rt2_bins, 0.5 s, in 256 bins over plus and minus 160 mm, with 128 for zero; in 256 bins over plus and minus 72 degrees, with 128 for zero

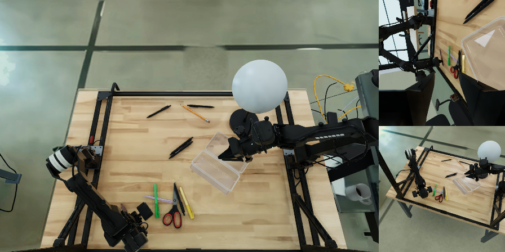R -38 -107 215, -21 85 -48, 11 -46 -88, 36. L -258 249 15, 0 0 -100, 62 -78 0, 10. Camera -284 14 1024, 42 0 -91, 0 -100 0

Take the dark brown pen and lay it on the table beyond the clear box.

0 131 135 126 128 128 125 141 128 126 171 123 126 126 255
